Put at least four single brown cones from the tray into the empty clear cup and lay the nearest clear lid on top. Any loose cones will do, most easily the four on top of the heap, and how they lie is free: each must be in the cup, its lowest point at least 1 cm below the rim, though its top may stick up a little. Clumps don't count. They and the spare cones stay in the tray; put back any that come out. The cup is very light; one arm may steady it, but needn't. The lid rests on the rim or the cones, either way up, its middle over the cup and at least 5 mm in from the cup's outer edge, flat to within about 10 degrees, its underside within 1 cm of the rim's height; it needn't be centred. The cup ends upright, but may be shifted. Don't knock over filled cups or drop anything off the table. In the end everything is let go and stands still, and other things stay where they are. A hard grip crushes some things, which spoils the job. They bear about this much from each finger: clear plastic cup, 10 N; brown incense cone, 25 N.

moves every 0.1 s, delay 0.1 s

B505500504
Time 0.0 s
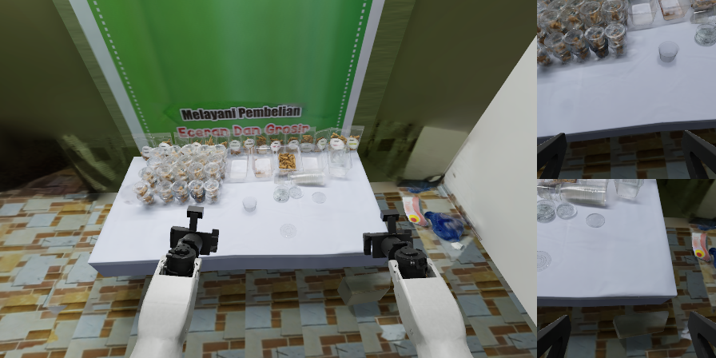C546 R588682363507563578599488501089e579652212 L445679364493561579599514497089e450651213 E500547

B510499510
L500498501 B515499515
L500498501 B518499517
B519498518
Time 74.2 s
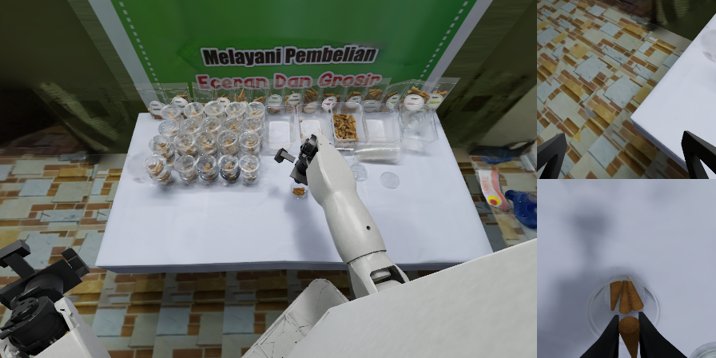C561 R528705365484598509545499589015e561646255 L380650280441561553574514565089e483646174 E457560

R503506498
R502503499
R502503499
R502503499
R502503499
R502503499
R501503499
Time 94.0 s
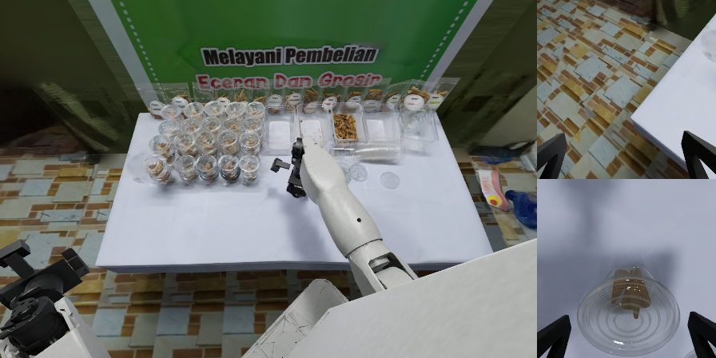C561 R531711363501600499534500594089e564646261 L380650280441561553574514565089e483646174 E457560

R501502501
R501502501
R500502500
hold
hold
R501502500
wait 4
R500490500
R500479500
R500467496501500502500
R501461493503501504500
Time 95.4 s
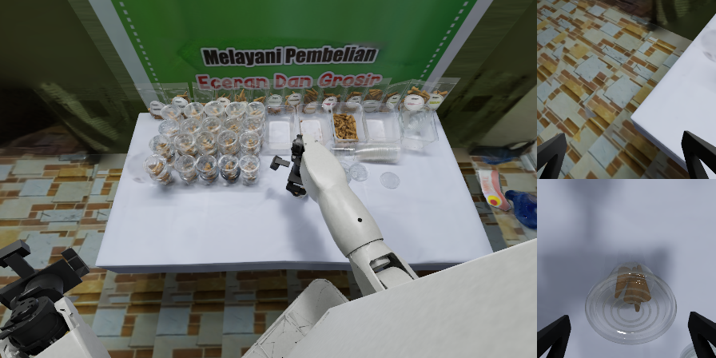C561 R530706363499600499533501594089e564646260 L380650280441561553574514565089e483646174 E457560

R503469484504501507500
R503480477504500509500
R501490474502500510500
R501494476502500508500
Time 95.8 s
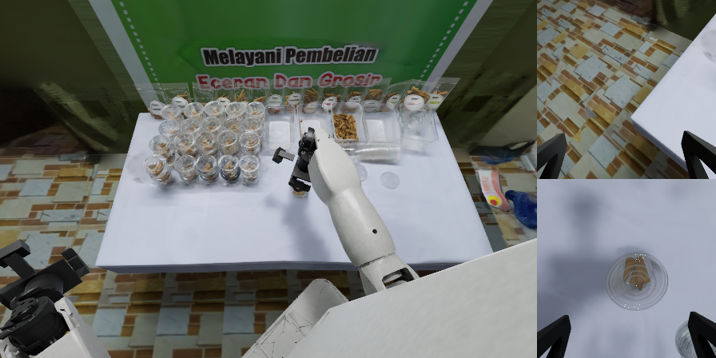C561 R530693360490599505534498594089e567646254 L380650280441561553574514565089e483646174 E457560

R501497487501500504500e510501485
R500500494e510502496
R502502499
R503502500
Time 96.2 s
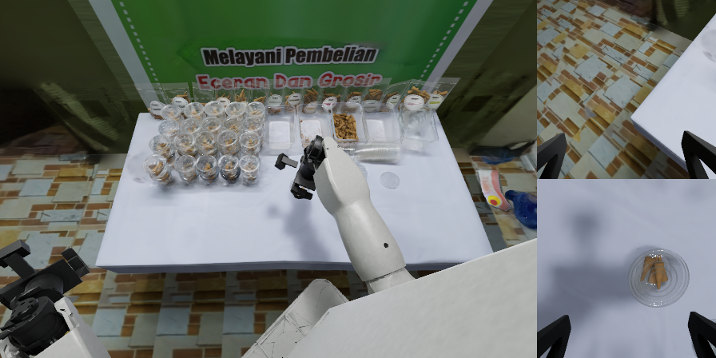C561 R530692353483598506533500594089e570646246 L380650280441561553574514565089e483646174 E457560

R501502500
hold
hold
hold
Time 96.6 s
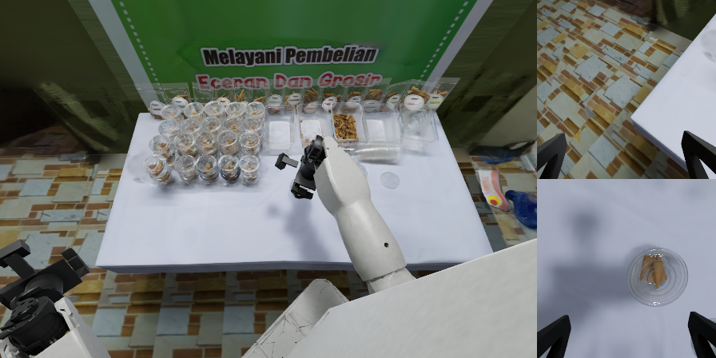C561 R530691353483598506534500594089e570646246 L380650280441561553574514565089e483646174 E457560

hold
hold
hold
hold
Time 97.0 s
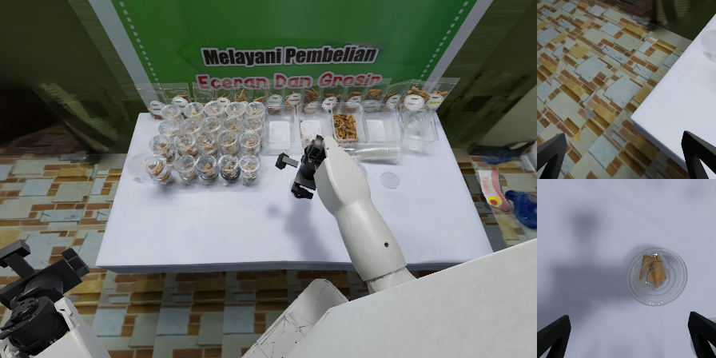C561 R530691353484598506534500594089e570646247 L380650280441561553574514565089e483646174 E457560

hold
hold
hold
hold
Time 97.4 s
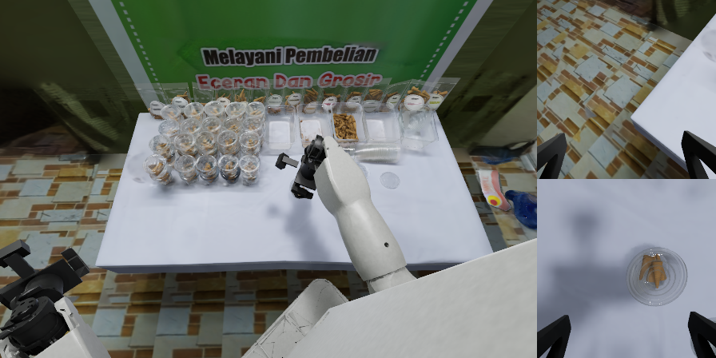C561 R530691353484598506534500594089e570646247 L380650280441561553574514565089e483646174 E457560

done
